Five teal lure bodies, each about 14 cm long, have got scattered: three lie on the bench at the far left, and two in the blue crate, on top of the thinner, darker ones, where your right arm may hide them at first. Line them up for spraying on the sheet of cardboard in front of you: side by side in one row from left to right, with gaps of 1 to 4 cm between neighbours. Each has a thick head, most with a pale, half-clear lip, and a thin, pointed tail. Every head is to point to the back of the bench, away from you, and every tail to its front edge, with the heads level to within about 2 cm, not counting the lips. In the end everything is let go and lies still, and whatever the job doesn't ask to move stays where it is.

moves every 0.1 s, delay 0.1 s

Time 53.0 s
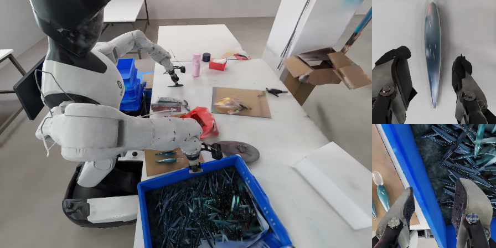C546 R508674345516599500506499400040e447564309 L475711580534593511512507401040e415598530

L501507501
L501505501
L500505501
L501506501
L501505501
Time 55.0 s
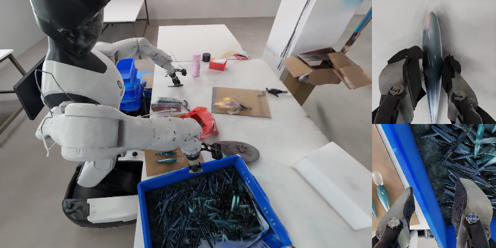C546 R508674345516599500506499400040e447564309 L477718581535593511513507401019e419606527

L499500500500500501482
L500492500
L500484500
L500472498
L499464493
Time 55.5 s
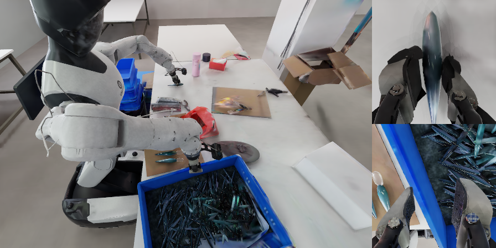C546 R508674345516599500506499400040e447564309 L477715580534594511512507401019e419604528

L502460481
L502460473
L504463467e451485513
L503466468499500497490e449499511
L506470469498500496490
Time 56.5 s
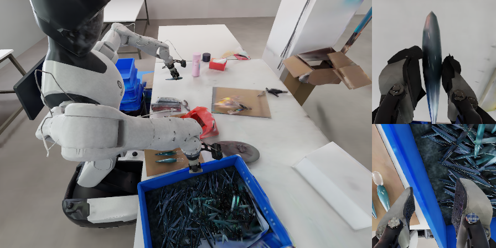C546 R508674345516599500506499400040e447564309 L476688562534593511512507401019e387593536

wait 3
L499495488
L498489476
L501489465
L503492463
L501496463498501499490
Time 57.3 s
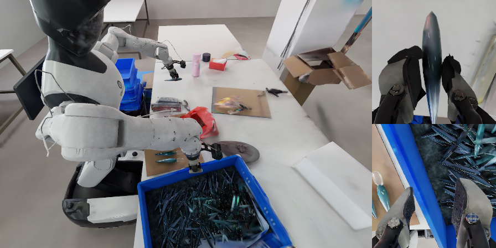C546 R508674345516599500506499400040e447564309 L475685554533594512513508401019e382597536

L500498463
L499500464498501499490
L498501463
L497502464e502494500
L497503464498501500490e505491501
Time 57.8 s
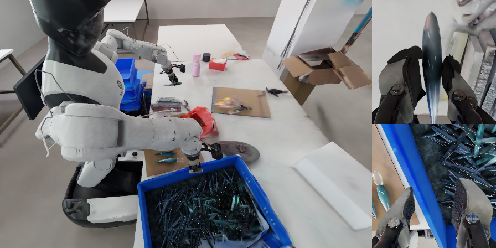C546 R508674345516599500506499400040e447564309 L475684536535593509513505401019e379601535

L497504464
L497504464
L497503463499502500490
L497503464498502501490
L497503465
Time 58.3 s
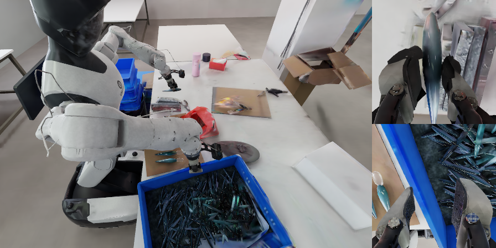C546 R508674345516599500506499400040e447564309 L474686516535593506512502401019e384595536

L498503465499501500490
L496504464
L496504464499502500490
L497504464
L497503465499501500490
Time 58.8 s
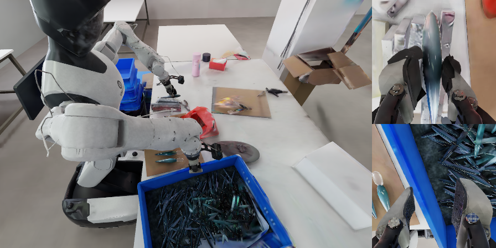C546 R508674345516599500506499400040e447564309 L474687498536593504511499401019e395589535

L497503464
L497504464499502501490
L497504464498502501490e525503494
L498503464e524506493
L497503463498501500490
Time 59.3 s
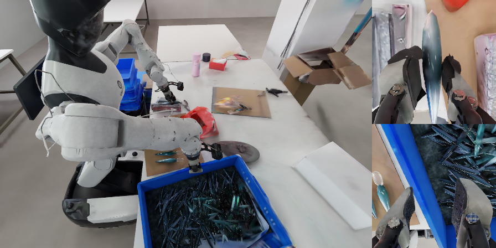C546 R508674345516599500506499400040e447564309 L473689480535594501511497401019e408587532

L497503463
L497504464499501500490
L498503463498502500490
L498503463
L498503463
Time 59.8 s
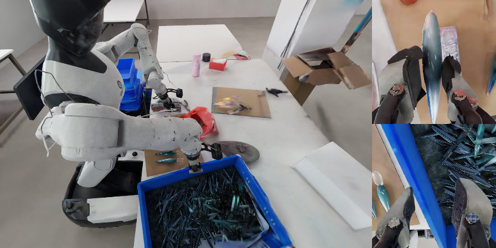C546 R508674345516599500506499400040e447564309 L472691462535594499510495401019e422591526

L498503463498501499490e531503478
L499503464
L499503465499501499490
L499504464
L499504465499502500490
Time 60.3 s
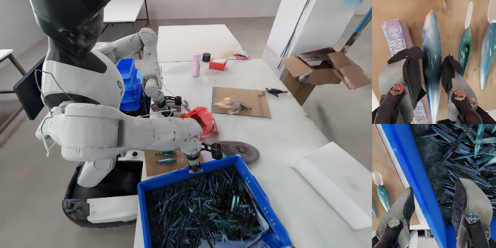C546 R508674345516599500506499400040e447564309 L471692444536593496509492401019e437594515

L500504465498502500490
L500505465
L499507464e521507468
L499508464498501499490
L500508465
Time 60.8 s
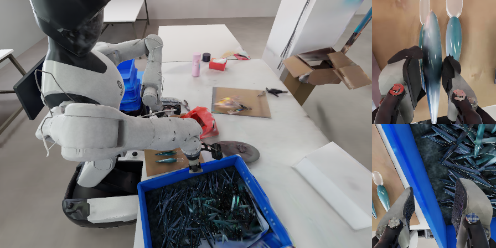C546 R508674345516599500506499400040e447564309 L470695426536593494508490401019e448598500

L498512467e515507466
L499513468e515503464
L502508481
L501509486499500499490
L500511486e507495477
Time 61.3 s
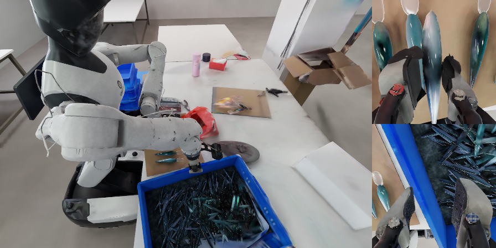C546 R508674345516599500506499400040e447564309 L469700412536593492507489401019e454601486

L499511485e508490473
L504506490
L503507494
L501508495e503491484
L500507496e504487481
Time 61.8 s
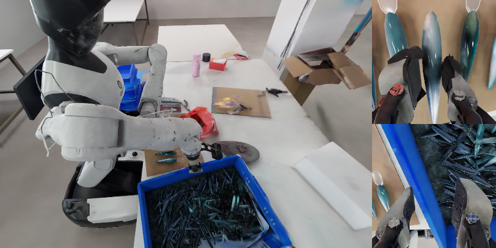C546 R508674345516599500506499400040e447564309 L469705406536593492508488401019e457601477

L503505497
L503506497
L501506496e501494487
L500505497e501491487
L503501500
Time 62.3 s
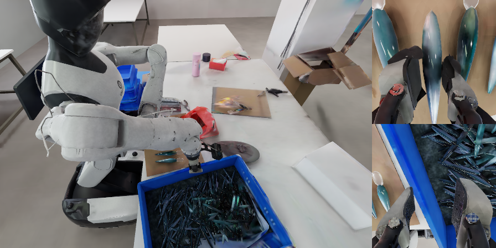C546 R508674345516599500506499400040e447564309 L468709404536593491508488401019e458598470

L503500501
hold
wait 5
L500506500
L500511501
L498510501
